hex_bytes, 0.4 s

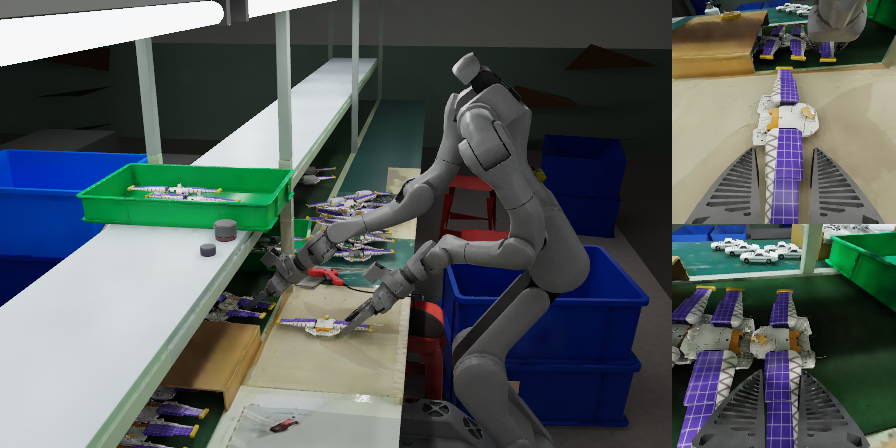R -275 996 1972, -68 70 24, 34 0 94, 47. L 37 984 1804, -72 69 4, 14 9 99, 74. Camera 1013, 0 34 94, 100 0 0

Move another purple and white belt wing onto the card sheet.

8F185B6BF80E7FA7EDFBB8FB80B65E7F880580E577
